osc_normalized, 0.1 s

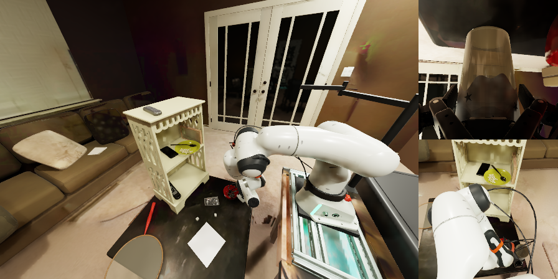R 353 -252 75, 29 -82 -49, 94 34 0, 88. Camera 255 553 967, 40 -76 -51, -90 -44 -4

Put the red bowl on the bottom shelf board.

[0.002, 0.001, -0.011, 0.000, 0.000, 0.000, -1.00]
